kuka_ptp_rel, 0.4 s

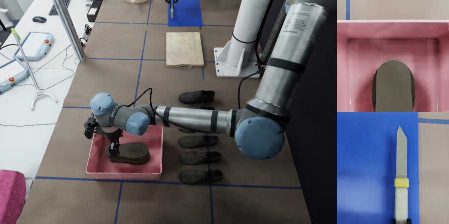R joints 56 -96 87 -41 134 -42, 418 -582 32, -2 22 -97, 100 5 -1, 17. L joints -75 -106 -75 -106 -134 -24, 616 681 133, 0 0 -100, 2 -100 0, 88. Camera 382 1123 1031, 2 -57 -82, -100 -3 -1

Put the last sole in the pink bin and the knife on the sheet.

R: PTP_REL {A1 -0.48, A2 0.23, A3 -1.17, A4 1.45, A5 -0.43, A6 1.44}
R: GRIP(0.3)
